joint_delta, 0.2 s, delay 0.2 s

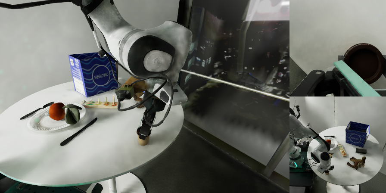R joints 0 -5 -29 -143 8 131 43, 382 -182 51, -5 20 -98, 98 20 0, 51. Camera 34 -317 374, 83 33 -44, 39 -92 4

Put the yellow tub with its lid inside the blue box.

R492450499536462422527460
